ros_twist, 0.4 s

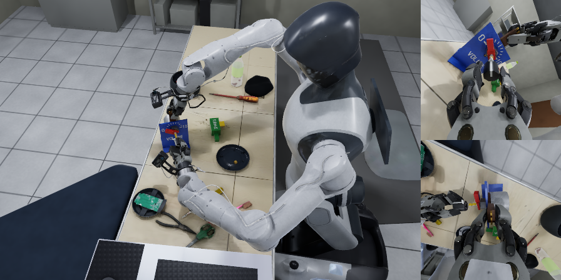R 581 -64 188, 38 11 -92, 38 -93 5, 15. L 538 30 122, 41 -91 1, -51 -22 83, 34. Camera 291 835 1122, 9 -64 -76, -99 -15 1

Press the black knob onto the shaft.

right_twist: {linear: {x: 0.000, y: 0.000, z: 0.000}, angular: {x: 0.00, y: 0.00, z: 0.00}}
right_gripper: {position: 0.000}
left_twist: {linear: {x: 0.011, y: -0.014, z: 0.004}, angular: {x: -0.01, y: -0.01, z: 0.00}}
left_gripper: {position: 0.000}
